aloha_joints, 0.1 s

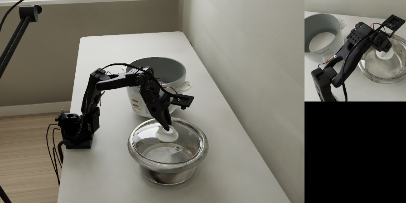R joints 25 18 -38 82 93, 264 -116 149, 38 -22 -90, -36 -93 7, 8. Camera 206 -766 661, 2 83 -56, 100 -2 0
[0.432, 0.322, -0.669, 1.424, 1.631, 0.07]

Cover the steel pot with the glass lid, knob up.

[0.404, 0.313, -0.663, 1.414, 1.608, 0.00]
